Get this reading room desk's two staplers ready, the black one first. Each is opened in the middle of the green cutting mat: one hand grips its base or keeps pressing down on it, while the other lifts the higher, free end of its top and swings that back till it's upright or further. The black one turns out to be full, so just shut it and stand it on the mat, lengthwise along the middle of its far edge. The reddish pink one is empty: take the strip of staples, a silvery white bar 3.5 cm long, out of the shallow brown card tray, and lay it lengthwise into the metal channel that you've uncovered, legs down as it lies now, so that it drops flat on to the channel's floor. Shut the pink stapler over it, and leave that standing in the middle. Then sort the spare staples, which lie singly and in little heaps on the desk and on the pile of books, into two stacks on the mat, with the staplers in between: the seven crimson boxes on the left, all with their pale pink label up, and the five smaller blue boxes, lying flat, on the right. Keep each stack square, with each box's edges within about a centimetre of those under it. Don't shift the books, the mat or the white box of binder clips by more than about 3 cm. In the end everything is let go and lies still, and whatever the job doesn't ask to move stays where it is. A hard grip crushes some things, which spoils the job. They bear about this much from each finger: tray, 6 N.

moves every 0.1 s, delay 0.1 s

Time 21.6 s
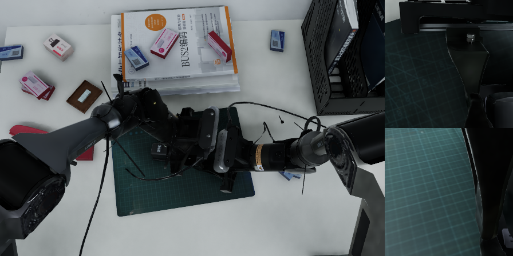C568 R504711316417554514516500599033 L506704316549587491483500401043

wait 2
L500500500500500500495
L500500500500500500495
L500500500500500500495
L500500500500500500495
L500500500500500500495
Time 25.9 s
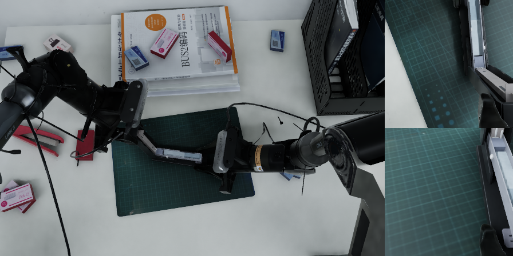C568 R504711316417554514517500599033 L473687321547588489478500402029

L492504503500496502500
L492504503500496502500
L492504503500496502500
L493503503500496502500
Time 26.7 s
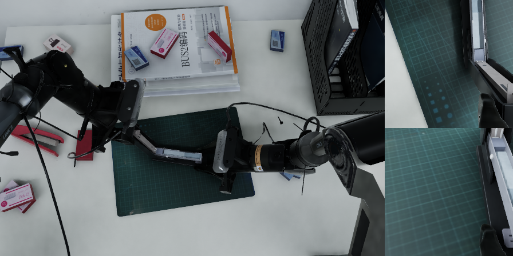C568 R504711316417554514516500599033 L471688322546588490482499402029

hold
hold
hold
hold
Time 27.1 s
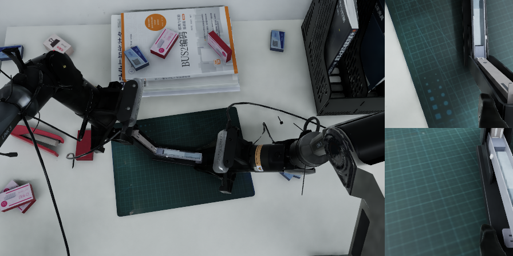C568 R504711316417554514516500599033 L470688322546588490483498402029

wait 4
L501500500501501500522
L501499500501501500522
L501499499500501500511
L502499497
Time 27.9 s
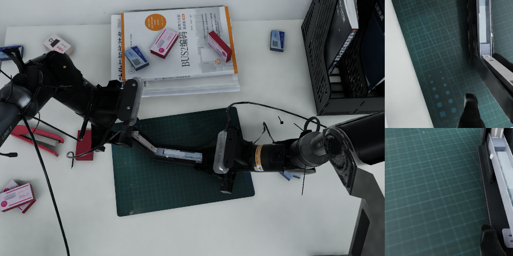C568 R504711316417554514516498599033 L470688323545589493483500401050

L502499497
L501499497
L495504499
L489509501
L484513502
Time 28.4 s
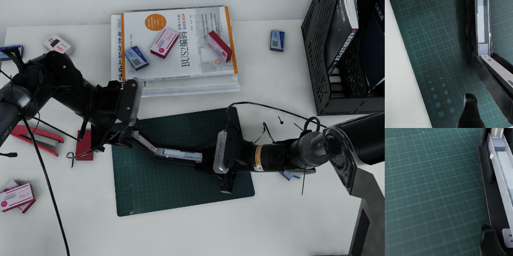C568 R504711316417554514516499599033 L469689322545589492483500401050

L481517503
L484516503
L488514504
L494510503500499499460
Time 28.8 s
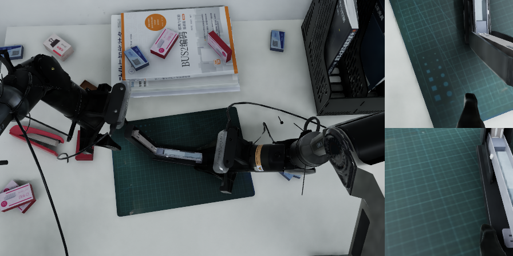C568 R504711316417554514516499599033 L463692323545589491482499402050

L498507502500499499460
L501505502500499499474
L501504502500499499493
L501504502
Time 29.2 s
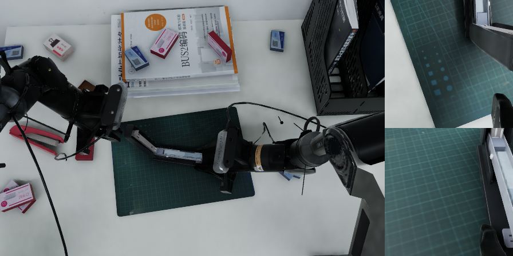C568 R504711316417554514516499599033 L462693323545589491482500402008

L501503501
L501502501
hold
L507493499
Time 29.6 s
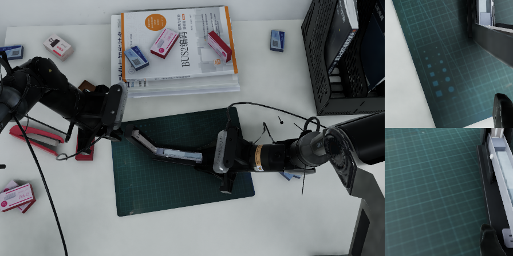C568 R504711316417554514516499599033 L462694323546589492483500401007

L514485497
L522480496
L530474494
L533475493500500499500
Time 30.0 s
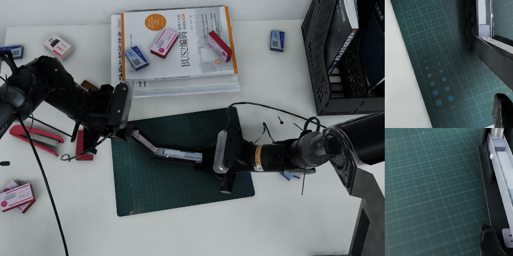C568 R504711316417554514516499599033 L467692323546588491484499401007

L534478493
L534483493
L536486492501501499500
L536492493
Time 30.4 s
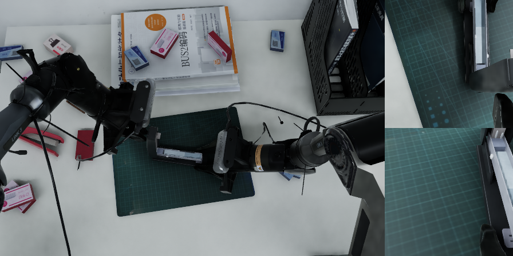C568 R504711316417554514516499599033 L477687321546588490484498401007

L537496494
L536502496501499498500
L536507496
L534512497
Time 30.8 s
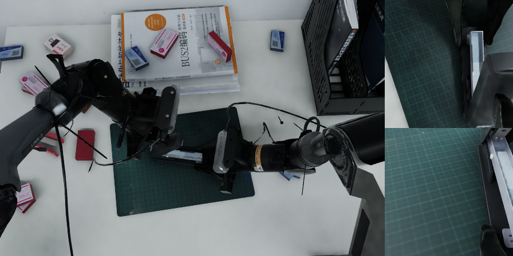C568 R504711316417554514516499599033 L489688318547588490483498402007

L533514498
L523509500
L519509500502500498500
L517509501
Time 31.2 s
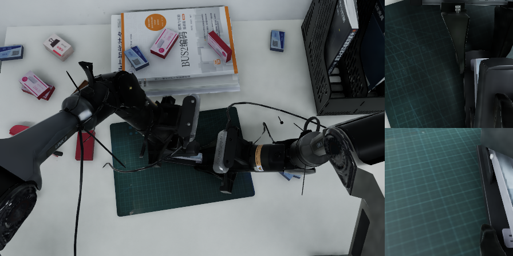C568 R504711316417554514516499599033 L496694317547588490483498401007

L516510501
L512508499
L509507499
L507507499
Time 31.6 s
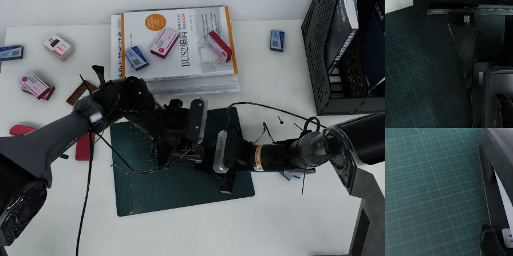C568 R504711316417554514516499599033 L500697317548587491484499401007

L506508499
L505507498
L504506498
L503507498
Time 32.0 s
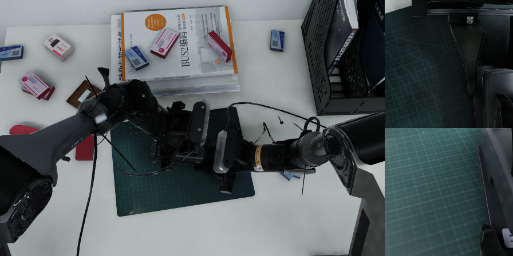C568 R504711316417554514516499599033 L501700317548587492484499401007

L502508498
L502507497
L501507497
L500507497
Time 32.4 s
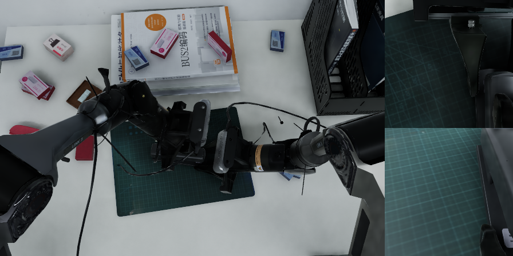C568 R504711316417554514516499599033 L502700317549587492484500401007

L500507497
L500507497
L500507497
L500507497
L500507497
L500506497
L500506498
L500507497
L500507497
L500506497
L500506497
L500507497
R500500500500500500528 L497501498500500504540
R500500500500500500528 L494495498500500508540
R500500500500500500517 L487497498501500515534
